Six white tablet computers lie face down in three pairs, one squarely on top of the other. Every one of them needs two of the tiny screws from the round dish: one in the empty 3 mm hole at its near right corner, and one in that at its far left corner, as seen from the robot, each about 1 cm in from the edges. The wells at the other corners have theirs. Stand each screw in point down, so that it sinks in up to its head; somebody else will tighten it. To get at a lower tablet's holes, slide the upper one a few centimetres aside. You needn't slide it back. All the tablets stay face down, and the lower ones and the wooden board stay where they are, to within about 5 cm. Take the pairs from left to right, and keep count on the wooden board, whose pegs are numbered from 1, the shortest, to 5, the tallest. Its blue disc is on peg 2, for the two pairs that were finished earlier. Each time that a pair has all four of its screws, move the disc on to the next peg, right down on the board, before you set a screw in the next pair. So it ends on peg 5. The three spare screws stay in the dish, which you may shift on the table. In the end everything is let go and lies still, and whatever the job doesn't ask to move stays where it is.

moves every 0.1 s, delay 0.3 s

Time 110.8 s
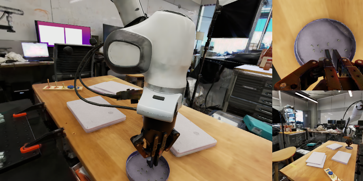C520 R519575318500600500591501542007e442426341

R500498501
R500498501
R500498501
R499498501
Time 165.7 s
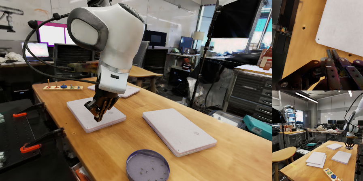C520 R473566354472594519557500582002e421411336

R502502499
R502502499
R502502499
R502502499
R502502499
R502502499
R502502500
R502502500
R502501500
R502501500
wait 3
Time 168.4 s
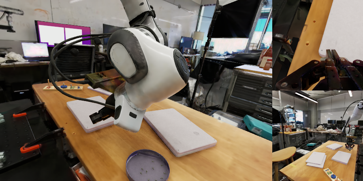C520 R471568353436563544557501582002e444426336

R501495504
R500496502
R499497501
R499498500
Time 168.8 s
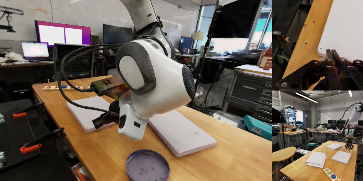C520 R472569354434561544556501583002e448430336

hold
hold
hold
hold
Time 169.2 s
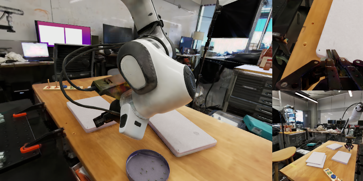C520 R472568355434560545556500583002e448430336

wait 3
R489502500
R479503500500500501498
R473505501
R471505501501500501498
R477505501
R484505501
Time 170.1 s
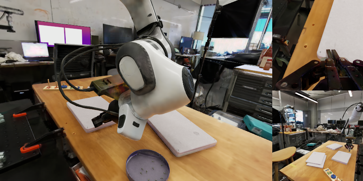C520 R469569355432558545556501583002e448430335

R491504501501500498498
R494503501
R497503501501501498498
R497503501502501499498
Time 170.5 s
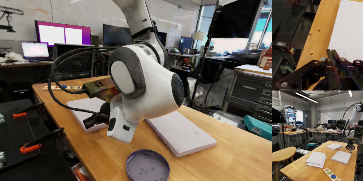C520 R464570355431556545556502583002e448430336

R497504500
R497504500
R498504501502501500498
R498504501
R499505502502501501498
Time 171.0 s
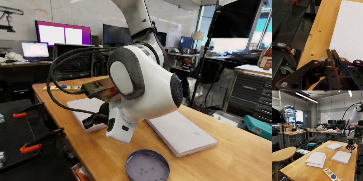C520 R463570355430556545556501583002e448431335

R499504502
R500504501502500502498
R501503501502500502498
R502502501502500502498
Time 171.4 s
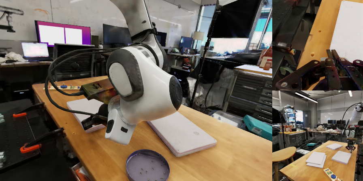C520 R463571355431555546556501583002e448431335

R504501501502500502498
R505501501502500502498
R505501501502500502498
R505501501502500503498
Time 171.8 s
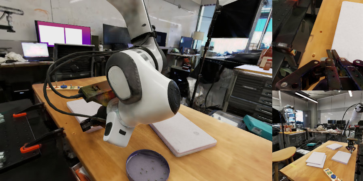C520 R462572355430554547556501583002e449432335

R504502501502501503498
R503502500502501502498
R501502500
R500501500501500502498
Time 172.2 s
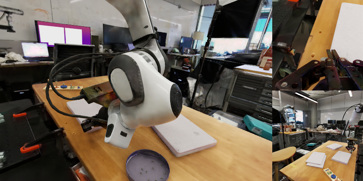C520 R463571355429552548556500583002e450433335

hold
R500500500501500502498
hold
R500501499501500502498
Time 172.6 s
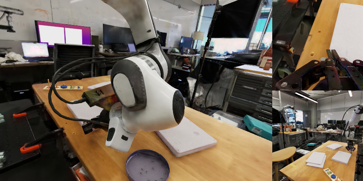C520 R463572355428549549556500583002e452435334

hold
R500501499501500502498
hold
R500501499501500502498
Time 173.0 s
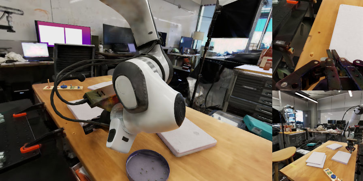C520 R463572355427548550556500583002e453437334

hold
R500501499501499501498
R500501499501499501498
R499502499501499502498
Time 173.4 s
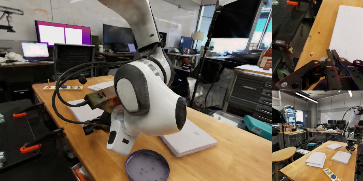C520 R464573355427546550557500582002e454438334

R499502499
R499502499
hold
hold
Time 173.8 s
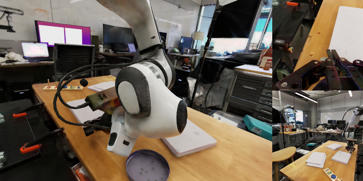C520 R464573355426544551557500583002e455439334

hold
hold
hold
R499500499500500500527
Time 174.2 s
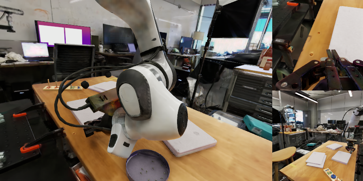C520 R464573355426544551557500583002e456440334

R499500499500500500527
R499500499500500500525
R499500498500500500516
R500499498500500500507
hold
